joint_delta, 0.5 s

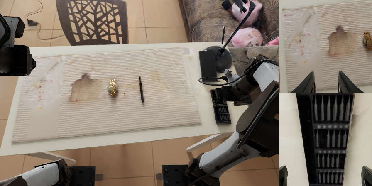R joints -32 107 75 -60 0 -31, 277 -406 59, -4 2 -100, -3 -100 -2, 87. L joints 13 78 100 -83 6 11, 282 278 323, 50 1 -87, 1 -100 0, 29. Camera 3 -2 728, 43 -5 -90, -2 -100 5

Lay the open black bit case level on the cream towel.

R498522445595500493501 L500500500500500500501
